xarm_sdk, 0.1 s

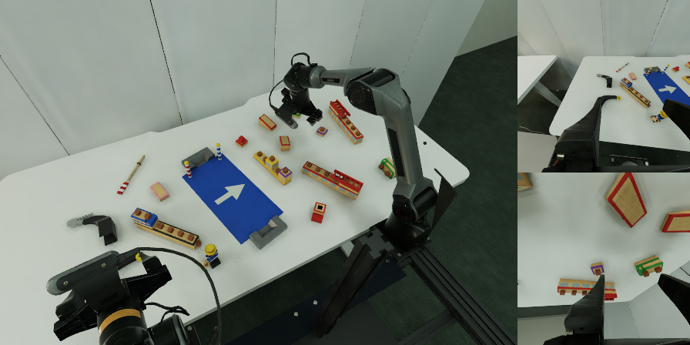R 484 -327 91, 21 -35 -91, 96 27 12, 88. L 112 329 288, 86 9 -51, 8 -100 -4, 100. Camera -179 207 804, 55 -30 -78, -48 -88 0
right.set_servo_cartesian([483.5, -327.4, 91.4, 172.5, 23.0, 102.5])
right.set_gripper_position(750)
left.set_servo_cartesian([112.5, 328.8, 288.1, -175.0, -59.3, 0.2])
left.set_gripper_position(850)

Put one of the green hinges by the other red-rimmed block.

right.set_servo_cartesian([546.8, -333.7, 90.5, 177.8, 29.4, 123.9])
right.set_gripper_position(761)
